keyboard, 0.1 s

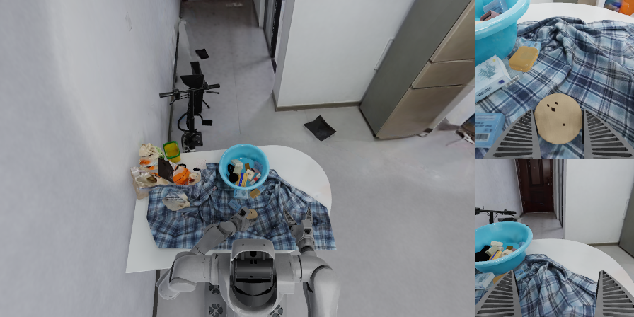R 301 1221 503, 0 35 94, 100 1 0, 119. L 74 1421 550, 45 72 53, 76 0 -65, 70. Camera 1444, 0 83 56, 100 0 0

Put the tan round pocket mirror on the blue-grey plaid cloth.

R> x1 L> d1 s2 z16
